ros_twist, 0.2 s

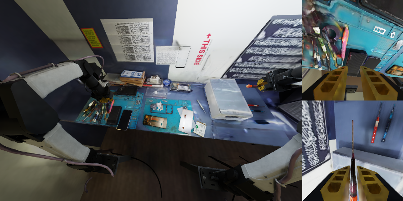R 445 -544 170, 37 -9 -92, -93 -6 -37, 10. L 339 338 100, -7 -13 -99, 29 -95 11, 24. Camera 76 5 554, 52 10 -85, 10 -99 -5

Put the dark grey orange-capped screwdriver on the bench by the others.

right_twist: {linear: {x: 0.014, y: -0.134, z: -0.015}, angular: {x: -0.26, y: 0.22, z: -0.24}}
right_gripper: {position: 0.000}
left_twist: {linear: {x: -0.007, y: 0.107, z: -0.036}, angular: {x: 0.22, y: -0.04, z: 0.03}}
left_gripper: {position: 0.023}
